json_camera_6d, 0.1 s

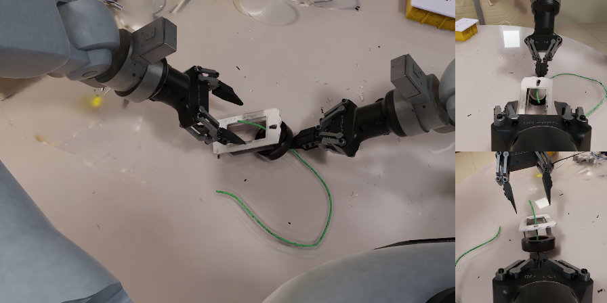R 99 -12 964, -80 24 55, 16 -81 57, 2. L 19 -46 922, 69 31 66, 2 90 -44, 66. Camera 868, 15 -43 -89
{"right": {"position": [0.099, -0.012, 0.964], "rotation": [-0.582, -0.543, -0.606, 0.158, -0.806, 0.570], "gripper": 0.002}, "left": {"position": [0.019, -0.046, 0.922], "rotation": [0.726, -0.315, -0.612, 0.020, 0.898, -0.439], "gripper": 0.066}}

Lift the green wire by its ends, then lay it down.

{"right": {"position": [0.099, -0.012, 0.964], "rotation": [-0.582, -0.542, -0.606, 0.157, -0.806, 0.570], "gripper": 0.000}, "left": {"position": [0.024, -0.046, 0.913], "rotation": [0.799, -0.283, -0.530, 0.029, 0.899, -0.436], "gripper": 0.028}}
